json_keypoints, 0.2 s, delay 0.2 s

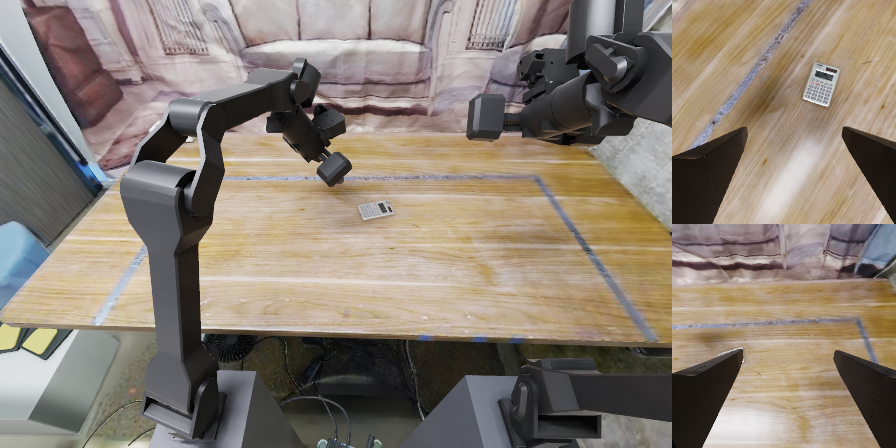R 365 -246 287, 75 1 -66, -3 -100 -5, 86. L 460 65 143, 33 -36 -87, -81 -58 -7, 86. Camera -97 27 547, 69 3 -72, 2 -100 -2
{"right": {"points": [274.6, -247.0, 366.6, 366.2, -192.7, 289.9, 363.4, -298.6, 284.9]}, "left": {"points": [421.0, 108.2, 247.9, 417.4, 34.2, 139.7, 503.4, 95.8, 146.6]}}

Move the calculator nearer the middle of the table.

{"right": {"points": [258.8, -250.9, 365.8, 350.7, -199.1, 287.9, 350.2, -304.8, 288.8]}, "left": {"points": [444.4, 43.6, 178.6, 410.2, -21.8, 70.1, 511.7, 8.8, 71.5]}}
